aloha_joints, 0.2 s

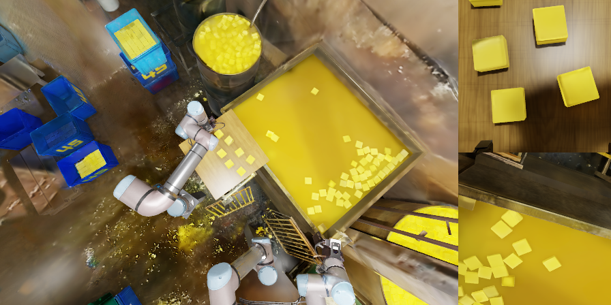R joints 44 -127 110 -94 -69 -40, 375 -409 1071, 49 0 -87, 2 100 1, 88. L joints 93 -83 93 -99 -97 -66, 527 478 905, -1 -11 -99, -94 35 -3, 87. Camera 323 160 2077, 13 9 -99, 57 -82 0
[1.618, -1.456, 1.622, -1.723, -1.687, -1.156, 1.00, 0.770, -2.215, 1.924, -1.645, -1.212, -0.698, 1.00]

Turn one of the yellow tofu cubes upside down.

[1.650, -1.391, 1.589, -1.713, -1.710, -1.230, 1.00, 0.770, -2.215, 1.924, -1.645, -1.212, -0.698, 1.00]
